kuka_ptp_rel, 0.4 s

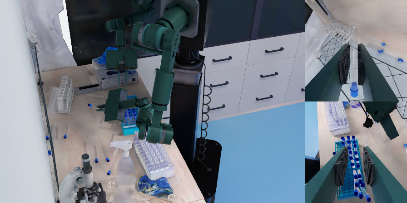R joints -57 95 42 -72 50 69 -48, 277 117 233, -18 61 -77, 95 30 1, 23. L joints 91 67 -25 -92 57 53 43, 359 239 155, 80 -30 -52, -7 81 -59, 11. Torso joints 61. Base. Head 11 65. Camera -228 1655 1352, 18 -77 -61, -97 -23 0

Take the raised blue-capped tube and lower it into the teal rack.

R: PTP_REL {A1 3.90, A2 4.10, A3 2.55, A4 7.13, A5 -0.54, A6 -0.60, A7 -0.46}
R: GRIP(22.9)
L: PTP_REL {A1 1.85, A2 4.38, A3 9.10, A4 8.99, A5 22.14, A6 11.35, A7 12.69}
L: GRIP(7.5)
